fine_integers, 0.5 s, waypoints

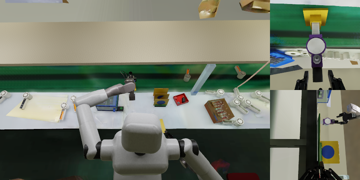R 207 -229 1, 86 52 1, -1 0 100, 2. L 602 51 198, 71 3 -70, -6 100 -2, 46. Camera -139 25 1234, 52 -1 -85, -1 -100 0
20702,-22943,115,8980,15879,16016,250,60184,5130,19810,-829,23437,92,4618

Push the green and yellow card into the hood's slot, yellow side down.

20182,-22395,3418,9852,15992,16276,0,60208,5151,23583,-830,23437,89,4644
